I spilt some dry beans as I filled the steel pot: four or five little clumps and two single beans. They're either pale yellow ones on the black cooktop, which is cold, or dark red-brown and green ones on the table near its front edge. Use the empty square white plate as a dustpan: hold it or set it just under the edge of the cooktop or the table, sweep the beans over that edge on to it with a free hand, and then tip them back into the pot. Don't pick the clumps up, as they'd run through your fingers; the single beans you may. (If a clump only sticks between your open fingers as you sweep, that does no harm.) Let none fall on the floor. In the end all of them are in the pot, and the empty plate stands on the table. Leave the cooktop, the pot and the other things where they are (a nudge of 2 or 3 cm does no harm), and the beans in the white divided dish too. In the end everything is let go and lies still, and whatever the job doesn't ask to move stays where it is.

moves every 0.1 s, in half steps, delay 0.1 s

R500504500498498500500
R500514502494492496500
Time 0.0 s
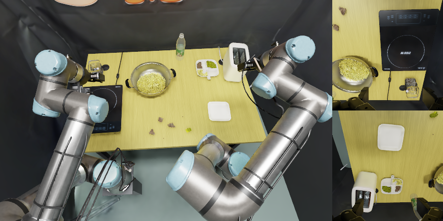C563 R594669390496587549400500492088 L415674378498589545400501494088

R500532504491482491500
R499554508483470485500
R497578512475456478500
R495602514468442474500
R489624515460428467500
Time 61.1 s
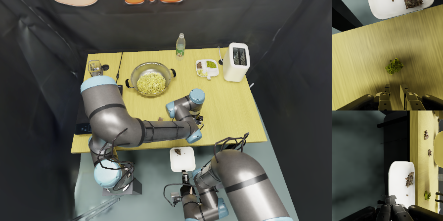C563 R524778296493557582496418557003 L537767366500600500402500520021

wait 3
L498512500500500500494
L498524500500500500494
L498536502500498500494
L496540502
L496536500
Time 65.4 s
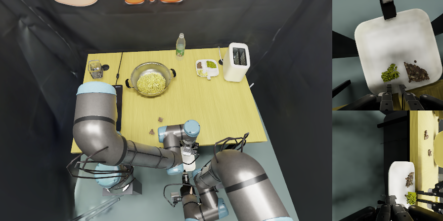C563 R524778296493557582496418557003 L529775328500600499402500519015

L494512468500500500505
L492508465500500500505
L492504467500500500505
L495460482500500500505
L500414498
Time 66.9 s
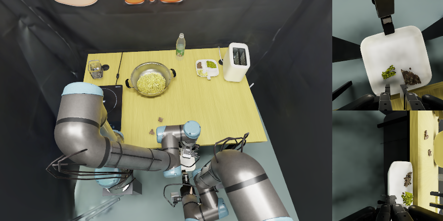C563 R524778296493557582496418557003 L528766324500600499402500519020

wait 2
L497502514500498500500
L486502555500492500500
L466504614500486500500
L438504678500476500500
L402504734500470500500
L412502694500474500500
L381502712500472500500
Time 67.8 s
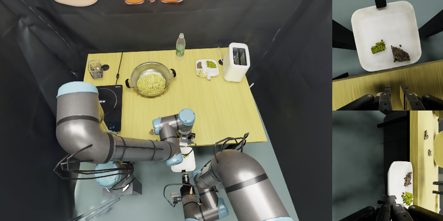C563 R524778296493557582496418557003 L522766342500600499401500511020

L355504716500470500500
L378504670500476502500
L358504669500474502500
L359504649500476502500
L375504622500480500500
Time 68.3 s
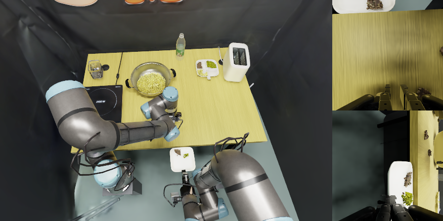C563 R524778296493557582496418557003 L503766372500600499400500496020

L408504586500486500500
L440504552500492500500
L468502528
L485502513
L494500506
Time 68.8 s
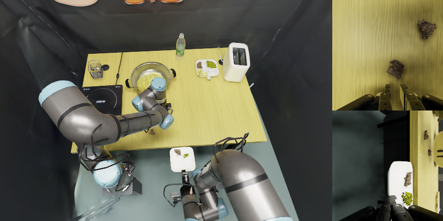C563 R524778296493557582496418557003 L490767384500600500401500489020

L498500504
hold
hold
hold
hold
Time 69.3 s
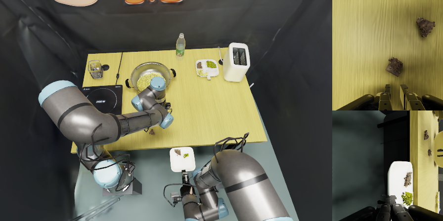C563 R524778296493557582496418557003 L490767385500600500401500489020

hold
R492500499 L498512500500500500495
R484500499 L498524500500498500495
R476500498 L496536502500498500495
R474500498 L494540502
R474500498 L494538500
R476498498 L496534498
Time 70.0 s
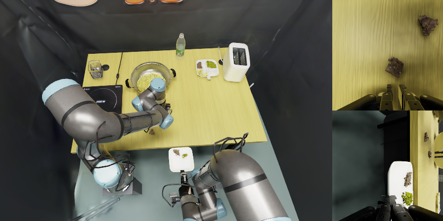C563 R522778296493557582496418557003 L490770385500600499401500489015

R476498498 L497526492
R478498500 L499520486
R476500500 L500514476
R474500500 L502508466
R470500500 L505504458
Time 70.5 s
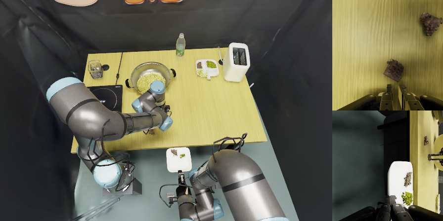C563 R518778296493557582496418557003 L489774384500600499401500488015

R468500498 L507500454
R468500498 L507500452
R468498498 L507498450
R468498498 L505498450
R468498500 L505498450
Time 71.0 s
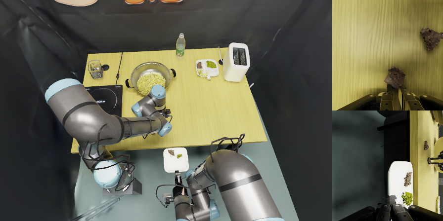C563 R514778295493557582496418557003 L490775377500600499401500488015

R468500500 L505498450
R468500500 L507498450
R468500500 L507498450
R468500498 L507498450
R468500498 L505500450
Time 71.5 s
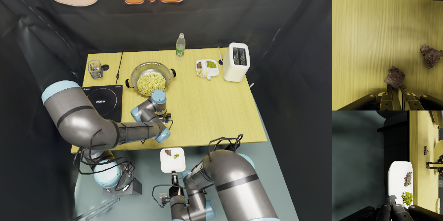C563 R509778295493557582496418557003 L491774369500600499401500488015

R468500498 L505500452
R468500498 L505500452
R468498500 L505498452
R468498500 L505498450
R468498500 L505498450
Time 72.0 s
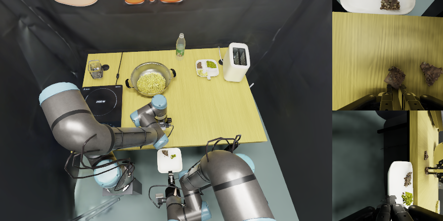C563 R504778295493557582496418557003 L492775362500600499401500488015

R468500500 L507498450
R468500498 L507498450
R470500498 L507500452
R468500498 L505500452
R468500500 L505500450
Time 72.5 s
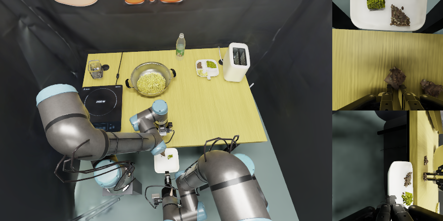C563 R500778294493557582496418557003 L493774355500600499401500488015

R468500500 L505498450
R468500500 L505498450
R468500500 L505498450
R468498498 L505500450
R468498498 L505500452
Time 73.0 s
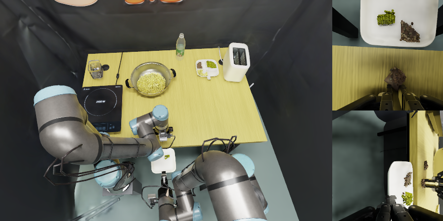C563 R495778294493557582496418557003 L493774348500600499401500488015

R476498498 L505500452
R484500501 L505500452
R492500501 L505498450
R496500502 L505500450
L505500460
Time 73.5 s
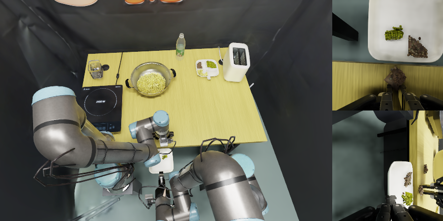C563 R492778294493557582496418557003 L494774340500600499401500488015

L503500460
L503500458
L503500456
L505500452
L505500452
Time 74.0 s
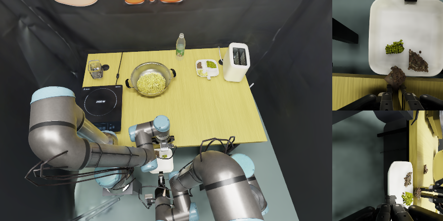C563 R492778294493557582496418557003 L495774334500600499401500488015

L505500450
L503500454
L503506456
L503514458
L502514468
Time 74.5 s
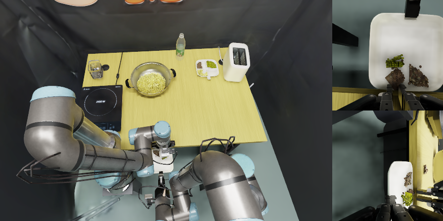C563 R492778294493557582496418557003 L496775327500600499401500488015

L504512466500500500505
L502508466500500500505
L503504462500500500505
L502502470500500500505
L503492480
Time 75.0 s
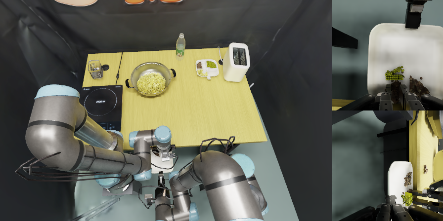C563 R492778294493557582496418557003 L496776322500600499401500488019

L501484490
L500478498
L500474502
L502474502
L500474504
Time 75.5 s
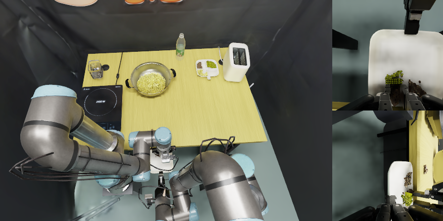C563 R492778294493557582496418557003 L496774320500600499401500488020

L500476504
L500478504
L500480504
L500482504
L500484502
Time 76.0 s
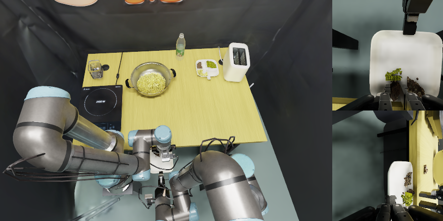C563 R492778294493557582496418557003 L496771321500600499401500488020

L502486502
L502486502
L502488502
L500488502
L500490502
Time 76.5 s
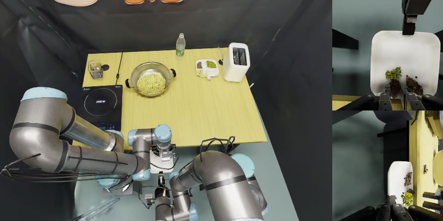C563 R492778294493557582495418557003 L496769321500600499401500488020

L500490502
L500490502
L500490502
L500490502
L502490502
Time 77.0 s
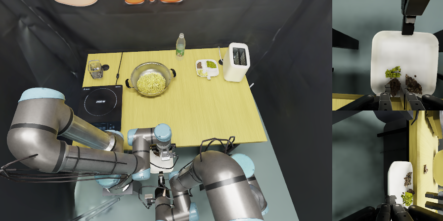C563 R492778294493557582495418557003 L496768321500600499401500488020

L502490502
L502490502
L500492502
L500494502
L500496502
